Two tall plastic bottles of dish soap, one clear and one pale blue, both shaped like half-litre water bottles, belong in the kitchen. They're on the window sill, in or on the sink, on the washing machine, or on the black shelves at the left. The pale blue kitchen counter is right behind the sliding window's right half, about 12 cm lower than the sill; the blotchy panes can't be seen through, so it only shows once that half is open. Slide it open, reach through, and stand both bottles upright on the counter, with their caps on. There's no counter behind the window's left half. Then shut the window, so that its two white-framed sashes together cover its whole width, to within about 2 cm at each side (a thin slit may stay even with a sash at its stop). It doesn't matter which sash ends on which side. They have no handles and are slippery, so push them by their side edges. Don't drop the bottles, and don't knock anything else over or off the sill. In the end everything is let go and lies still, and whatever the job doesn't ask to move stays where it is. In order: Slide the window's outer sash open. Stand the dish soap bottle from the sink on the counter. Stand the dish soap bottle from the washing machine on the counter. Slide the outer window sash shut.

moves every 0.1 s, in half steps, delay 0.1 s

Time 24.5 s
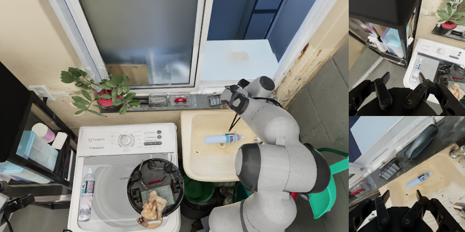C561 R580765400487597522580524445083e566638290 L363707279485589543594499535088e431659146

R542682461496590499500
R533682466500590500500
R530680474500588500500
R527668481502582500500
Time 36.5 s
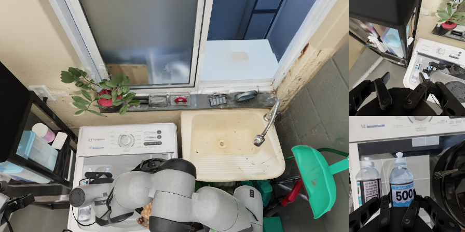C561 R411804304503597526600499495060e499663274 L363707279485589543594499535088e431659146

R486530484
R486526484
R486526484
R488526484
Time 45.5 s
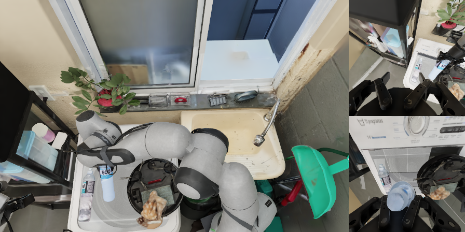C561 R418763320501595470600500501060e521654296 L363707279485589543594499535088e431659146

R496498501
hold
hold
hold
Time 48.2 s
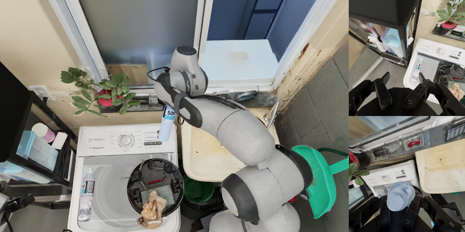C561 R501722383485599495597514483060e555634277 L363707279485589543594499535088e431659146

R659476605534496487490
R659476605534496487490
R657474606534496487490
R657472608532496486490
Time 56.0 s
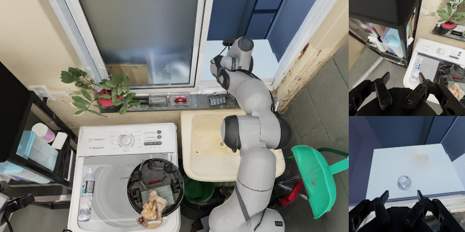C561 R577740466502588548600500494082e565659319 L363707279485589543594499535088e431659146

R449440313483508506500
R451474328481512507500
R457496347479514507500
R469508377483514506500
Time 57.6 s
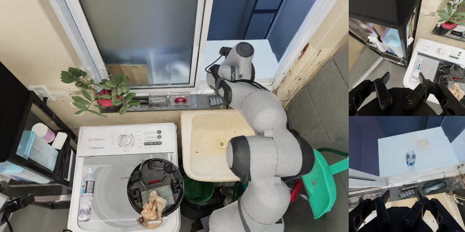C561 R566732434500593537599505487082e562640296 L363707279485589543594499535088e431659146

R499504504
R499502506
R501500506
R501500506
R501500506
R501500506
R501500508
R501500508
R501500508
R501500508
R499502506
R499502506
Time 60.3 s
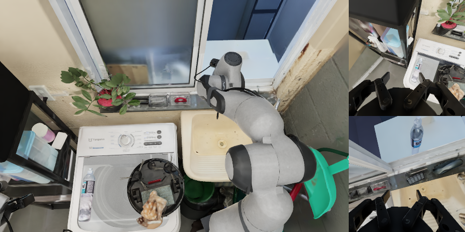C561 R546742413494597523596512474082e560637287 L363707279485589543594499535088e431659146

R365528326475518521500
R359526333476504515500
R358524341479492509500
R353522351481484505500
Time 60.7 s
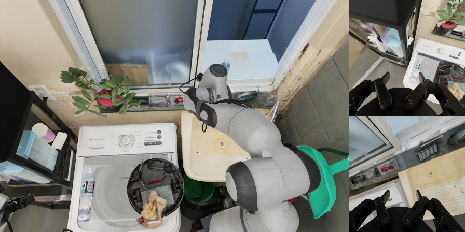C561 R521748390487599510595515472082e557634278 L363707279485589543594499535088e431659146

R350520358481482503500
R347518368481482503500
R346516376481480503500
R345514382480480501500
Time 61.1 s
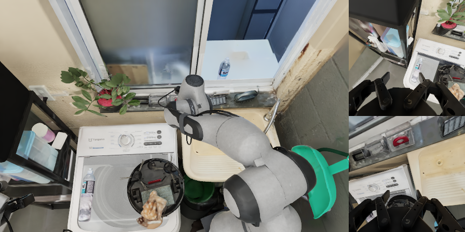C561 R497750372486599499597514482082e554634275 L363707279485589543594499535088e431659146

R344516388480480501500
R339518395480480501500
R334520400477480503500
R332522402477480503500
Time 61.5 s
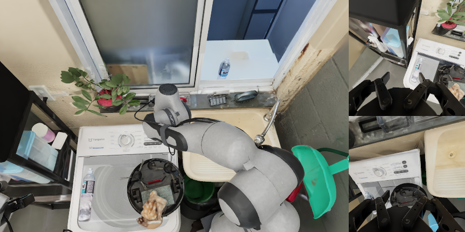C561 R473753355487599489599512494082e548635278 L363707279485589543594499535088e431659146

R332522404475480503500
R329524406476480501500
R327524406476480501500
R327528408476480501500
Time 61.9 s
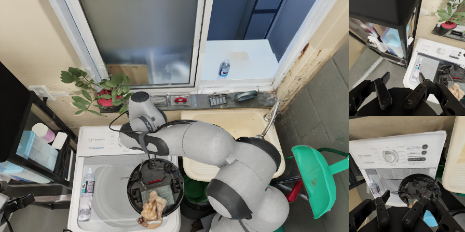C561 R448756340489597479599513505082e539640285 L363707279485589543594499535088e431659146

R327534410476480501500
R328544414474486500500
R327552420472490500500
R330564426468498500500
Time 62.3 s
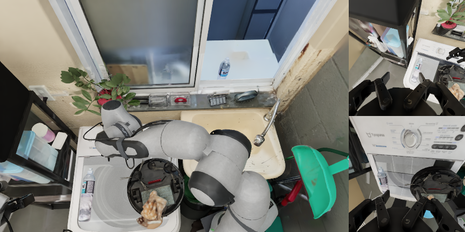C561 R423761326490594467598515512082e526650294 L363707279485589543594499535088e431659146

R332572430466504499500
R343574438466508499500
R353570441467510502500
R370558448469510502500
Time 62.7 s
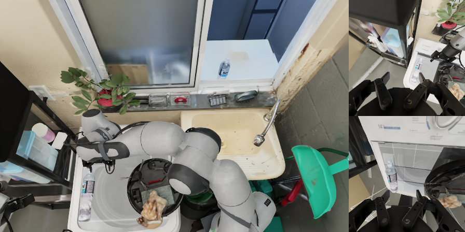C561 R405772318490590457598515509082e513664301 L363707279485589543594499535088e431659146

R385546454473508502500
R404530463477508503500
R420520469480506501500
R437510473482506502500
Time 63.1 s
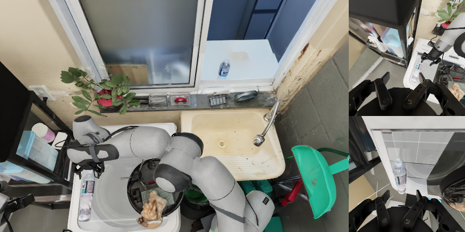C561 R392780312489586449598516506082e504678304 L363707279485589543594499535088e431659146

R448502479484506502500
R462496483488506502500
R474490486490504501500
R482486485492504501500
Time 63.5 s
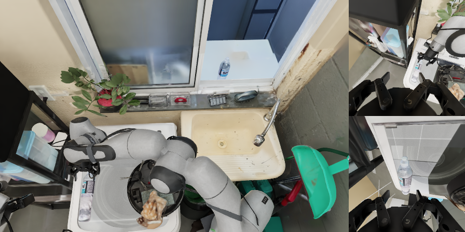C561 R387783311488584447598517504082e500685304 L363707279485589543594499535088e431659146

R486484486492504501500
R490484484492504501500
R492486485492504501500
R494488487494502499500
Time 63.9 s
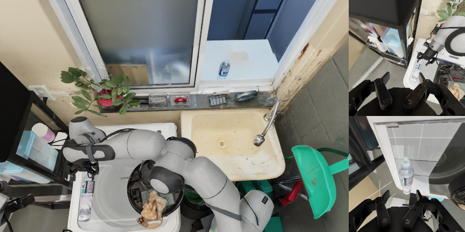C561 R386782310487583445598517503082e500687304 L363707279485589543594499535088e431659146

R497494492
R499498496
hold
hold
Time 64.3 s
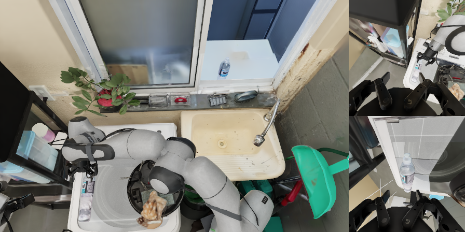C561 R385781309487582444599517502082e500687304 L363707279485589543594499535088e431659146

hold
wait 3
R501514494
R502530488
R501562476
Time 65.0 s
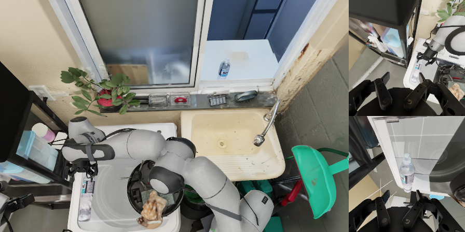C561 R385782309488582443599517502082e499688304 L363707279485589543594499535088e431659146

R501590466504500501500
R497608465
R496612467
R497596477506498503500
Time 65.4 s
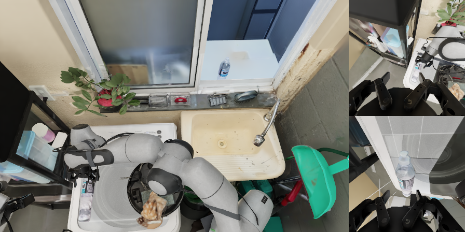C561 R385796302488581443599515501082e497693303 L363707279485589543594499535088e431659146

R500580488505498505500
R500558498507498505500
R497544504507498505500
R499528508508498503500
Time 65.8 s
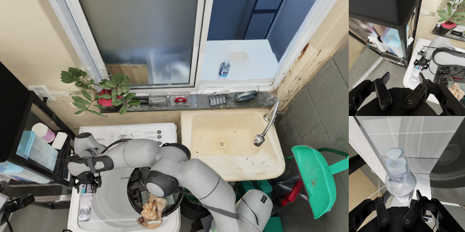C561 R385805299488581443599515501082e495697303 L363707279485589543594499535088e431659146

R499516510508496503500
R498508512508496503500
R498504514508496503500
R500506514508496503460
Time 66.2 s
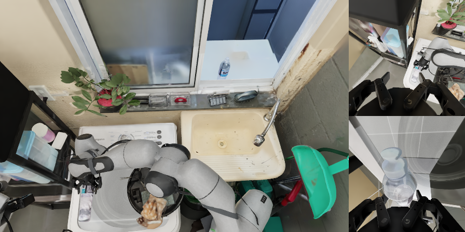C561 R384805299488581443599516501081e495698303 L363707279485589543594499535088e431659146

R500506512508496503460
R502508512506496503460
R502508512506496503460
R501506510506498503460
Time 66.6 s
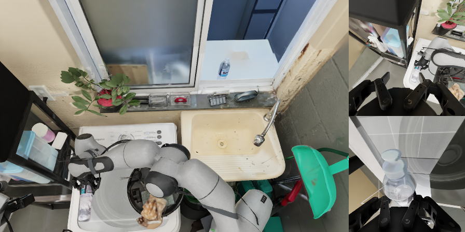C561 R384805300488581443599516502059e495698303 L363707279485589543594499535088e431659146

R501506510506498503460
R503506508506500501460
R503506508504500501460
R505506509
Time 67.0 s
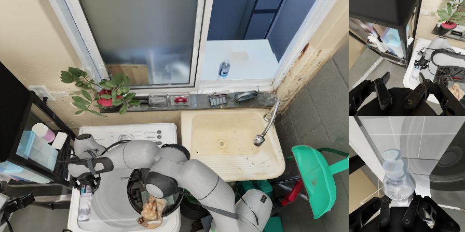C561 R384806300488582444598517503059e495698302 L363707279485589543594499535088e431659146

R505506507
R505506507
R505506507
R505492507
R505476507
R505452507
R508428503
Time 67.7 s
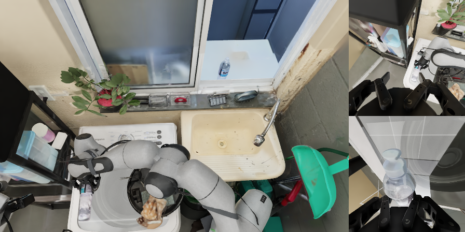C561 R384805301487582445598518503059e495697302 L363707279485589543594499535088e431659146

R514400504502500498490
R522374503
R541356514503500494490
R557348524505502493490
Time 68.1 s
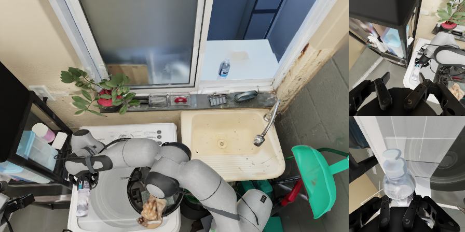C561 R383792306485585449598520504059e498688302 L363707279485589543594499535088e431659146

R579338541507502491490
R598332552511502491490
R621336557514502490490
R639344558516502490490
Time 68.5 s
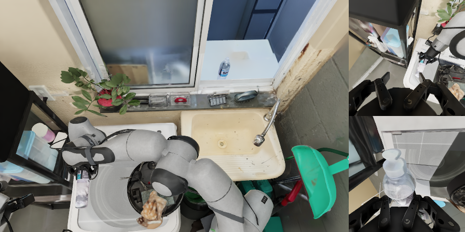C561 R389773316484588455598520504059e505674301 L363707279485589543594499535088e431659146

R663368551518500488490
R676388544518498488490
R675414532516498490490
R668430523514498490490
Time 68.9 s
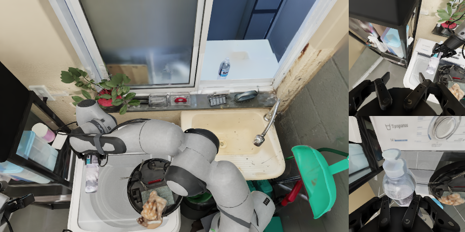C561 R408756329486592464598517504059e517658298 L363707279485589543594499535088e431659146

R648446512511498491490
R624454505511496493490
R596464495509496495490
R572472490506496497490
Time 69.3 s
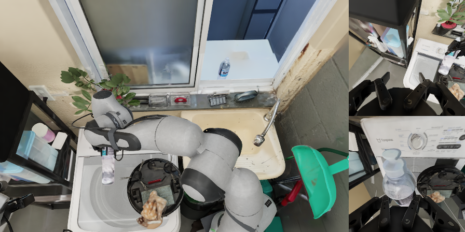C561 R426749335488594469599514505059e527648292 L363707279485589543594499535088e431659146

R547480482505496497490
R529486480
R519490480
R513492482
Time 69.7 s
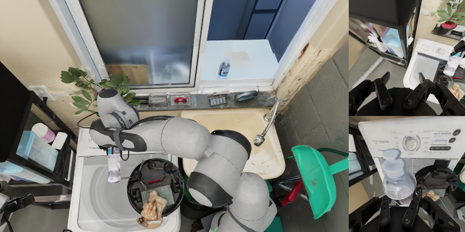C561 R430748335489595470599514505059e531644290 L363707279485589543594499535088e431659146

R512490484
R508490485
R506490489
R503492492
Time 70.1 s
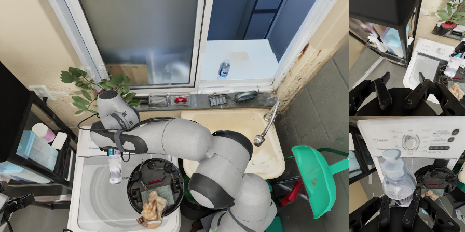C561 R431747333490595471599513507059e532644289 L363707279485589543594499535088e431659146

R502498498
hold
hold
hold
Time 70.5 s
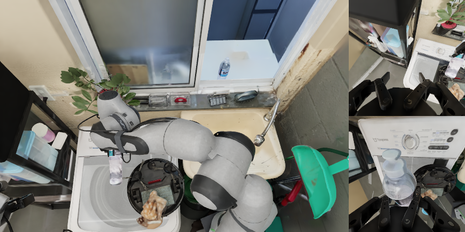C561 R432747333490595471599513507059e533643288 L363707279485589543594499535088e431659146

R496502499
R496500499
R496500499
R496500501
R496502501
R513498510502502500490
R528494518504504501490
R564486537508506503490
R596478550512506504490
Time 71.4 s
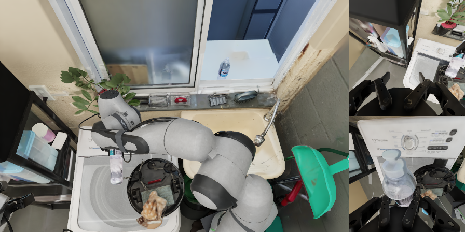C561 R434747335489595471599513505059e535642287 L363707279485589543594499535088e431659146

R636468565515506506490
R663460575517506506490
R677456579519508509490
R679454577521508509490
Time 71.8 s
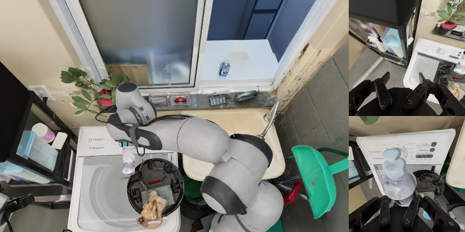C561 R453743348487597479599514502059e542638282 L363707279485589543594499535088e431659146

R675452577521508511490
R667452576521508511490
R660450581523506509490
R656448586523504507490
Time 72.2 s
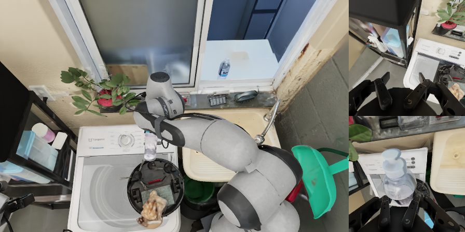C561 R482735364483598491598517497059e553633273 L363707279485589543594499535088e431659146

R651446593525502506490
R648446601528500504490
R643444606528500502490
R640444612528498502490
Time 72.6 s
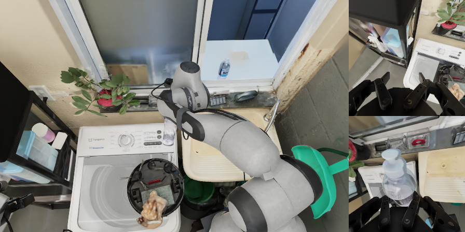C561 R505728380481598504598519496059e558632269 L363707279485589543594499535088e431659146

R635442616528498500490
R633438621528498500490
R632436627528498500490
R634436629528498500490
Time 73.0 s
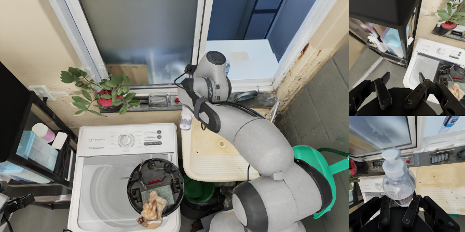C561 R526719397481597518598519497059e561632270 L363707279485589543594499535088e431659146

R637446632527498498490
R641454635527498498490
R647468631529500496490
R652478628529502494490
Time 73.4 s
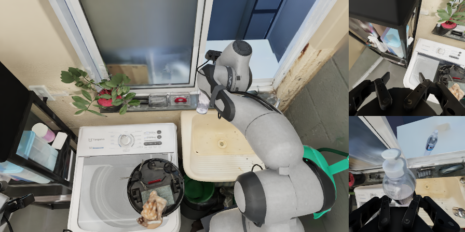C561 R549713413484594532598517497059e563633274 L363707279485589543594499535088e431659146

R658490617532506490490
R663498609532510488490
R666508600532514484490
R669516592533514482490
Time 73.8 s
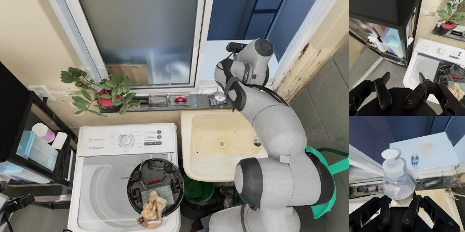C561 R574713427493588547599512492059e564635281 L363707279485589543594499535088e431659146

R668522596535516481490
R666526600535516481490
R653526618531514482490
R640524638525510483490
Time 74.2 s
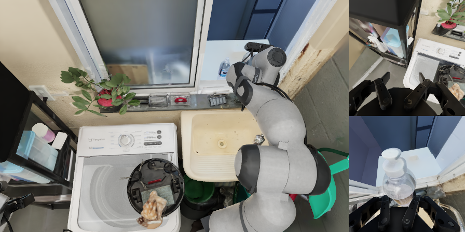C561 R596717437504581559599506484059e566638290 L363707279485589543594499535088e431659146

R616516669518506488490
R596508695512502489490
R571510714509498493490
R553516719505496495490
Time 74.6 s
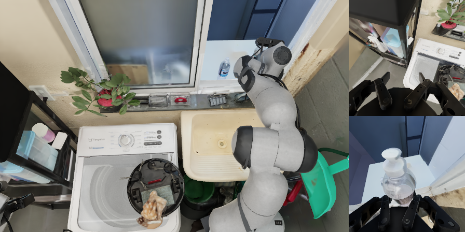C561 R612720460511577563598503480059e569651309 L363707279485589543594499535088e431659146

R531516672505496497490
R526532663506496497490
R519546656508496499490
R514590631506496499490
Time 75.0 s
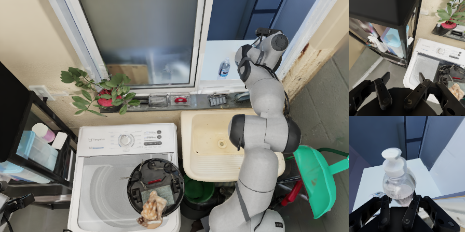C561 R616727480511577563598502480059e573669326 L363707279485589543594499535088e431659146

R513632609506496499490
R507658580506496499490
R502666557506496499490
R498644542508498497490
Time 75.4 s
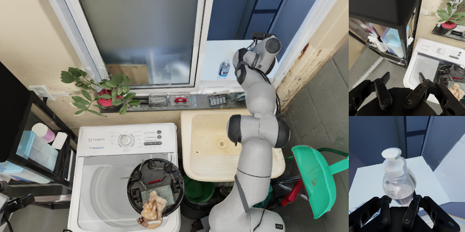C561 R618749487510578562598502480059e576686334 L363707279485589543594499535088e431659146

R497620534508496497490
R494588529508496497490
R494564527508496497490
R497540524508496497490
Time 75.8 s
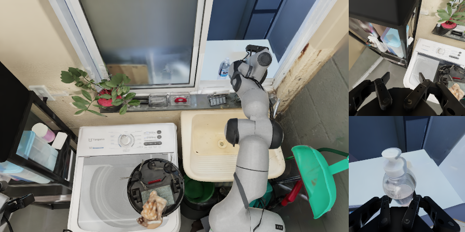C561 R618768489511578562598502480059e578698338 L363707279485589543594499535088e431659146

R495528522508496497490
R495514522508496499490
R493502519508494499490
R493496519506494497490
